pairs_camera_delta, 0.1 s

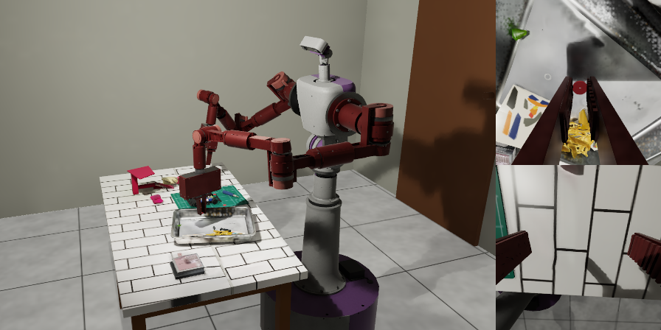R -205 -28 2260, -16 95 28, -35 -32 88, 92. L -178 176 1795, 0 94 33, 77 -22 61, 12. Camera 847, 0 -94 -34

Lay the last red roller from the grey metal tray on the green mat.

R: position x=+0 y=+0 z=+0 grip=+1 | L: position x=+0 y=-3 z=-1 rotation rx=+0.1 ry=-0.1 rz=+0.0 grip=-4
